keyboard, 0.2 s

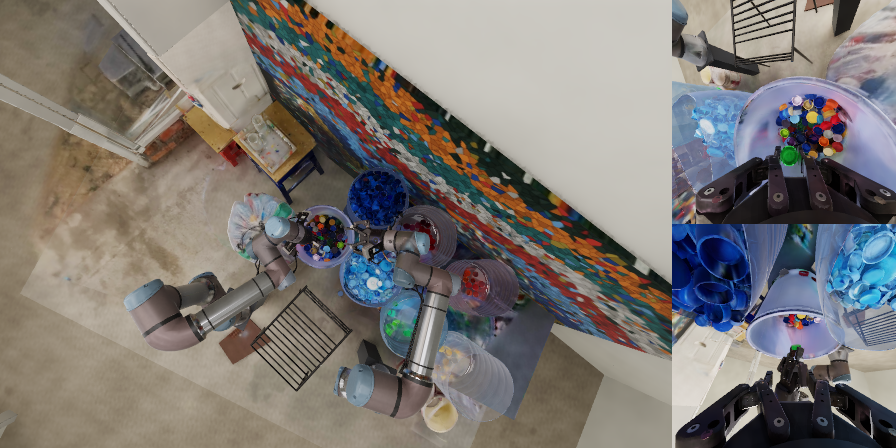R 42 1216 61, -84 53 11, -3 16 -99, 56. L -77 1322 50, 44 89 -11, -68 41 61, 28. Camera 1569, 0 100 9, 100 0 0

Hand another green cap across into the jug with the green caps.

R> a4 x1 L> d4 r11 k3 q3 l3 x28
